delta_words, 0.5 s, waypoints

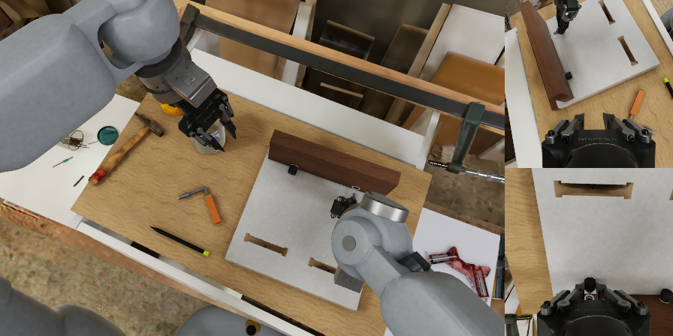R 203 733 212, 16 88 44, -93 0 36, 17. L -45 622 298, 33 94 -7, -67 18 -72, 30. Camera 1161, 0 93 37, 100 0 0

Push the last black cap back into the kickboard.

R up 2 away 2 tipaway 0 close 17 L left 41 up 19 away 8 tipnear 8 ccw 20 tipright 5 open 1
